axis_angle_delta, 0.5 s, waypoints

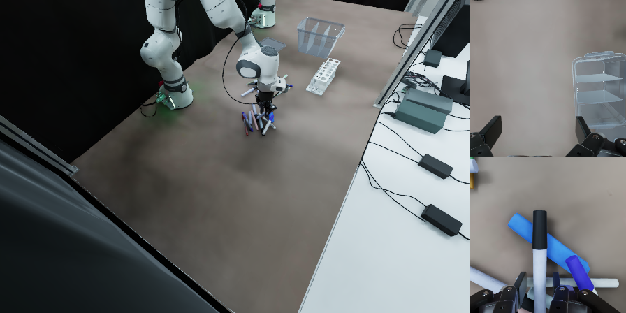R 490 -392 33, -1 0 -100, 93 -35 -1, 34. L 550 524 478, -1 7 -100, -7 -99 -7, 88. Camera 854 -1146 862, -34 44 -83, 83 55 -6

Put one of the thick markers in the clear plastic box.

right position: 0.0 0.1 1.8; rotation: 0.07 -0.94 0.34 0.1; gripper: 0.0
